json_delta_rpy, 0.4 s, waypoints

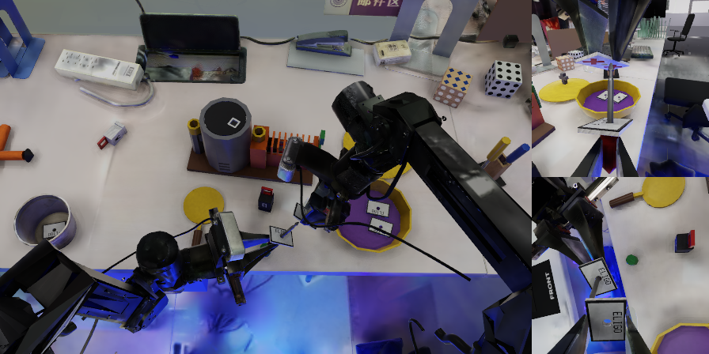R 280 -73 179, -17 51 -84, 91 -26 -34, 29. L 252 -12 120, 30 -95 -5, -95 -30 -1, 14. Camera -11 8 840, 47 -2 -88, -2 -100 1

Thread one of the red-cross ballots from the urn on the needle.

{"right": {"position": {"x": -9.1, "y": 5.7, "z": 10.4}, "rotation": {"roll": 2.2, "pitch": 1.0, "yaw": -0.2}, "grip": 0.26}, "left": {"position": {"x": -0.1, "y": 0.0, "z": 0.0}, "grip": 0.00}}
